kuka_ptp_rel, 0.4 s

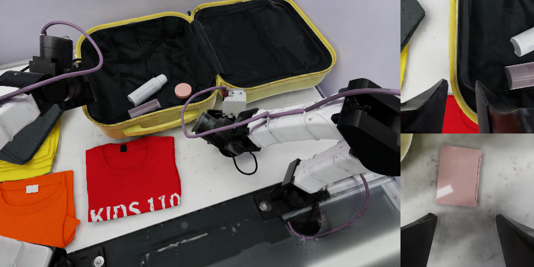R joints 46 78 30 -23 47 59, 233 -212 30, 69 -34 -64, -40 -92 7, 73. L joints -26 91 74 -32 -17 -21, 383 163 162, 69 0 -73, 3 -100 2, 37. Camera -117 -8 719, 47 -15 -87, -31 -95 -1

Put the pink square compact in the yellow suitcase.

R: PTP_REL {A1 0.04, A2 1.64, A3 0.29, A4 0.98, A5 0.09, A6 0.05}
L: PTP_REL {A1 0.14, A2 1.08, A3 0.52, A4 -0.40, A5 0.33, A6 -0.12}
L: GRIP(36.3)
